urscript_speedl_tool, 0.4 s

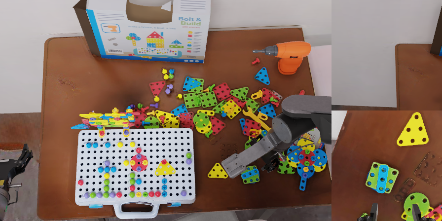R 247 1032 238, -5 100 -5, -46 2 89, 48. L -371 921 227, -12 59 80, 99 2 13, 70. Camera 1089, 0 94 34, 100 0 0

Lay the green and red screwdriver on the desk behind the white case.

speedl(in_tool([-0.049, 0.022, -0.017, 0.01, 0.07, -0.12]), a=5) # right
rq_move(80) # right
speedl(in_tool([0.000, 0.000, 0.000, 0.00, 0.00, 0.00]), a=5) # left
rq_move(0) # left
